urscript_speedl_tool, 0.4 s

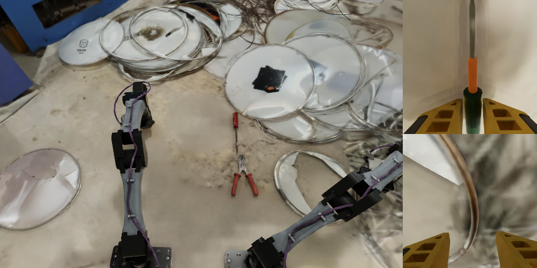R 617 875 356, -1 100 0, 96 1 -29, 42. L -250 930 693, -5 97 25, -28 -25 93, 15. Camera 945, 1 83 56, 100 -1 0

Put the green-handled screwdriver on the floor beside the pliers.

speedl(in_tool([0.000, 0.000, 0.000, 0.00, 0.00, 0.00]), a=5) # right
rq_move(140) # right
speedl(in_tool([-0.017, -0.053, -0.118, 0.10, 0.00, 0.23]), a=5) # left
rq_move(255) # left
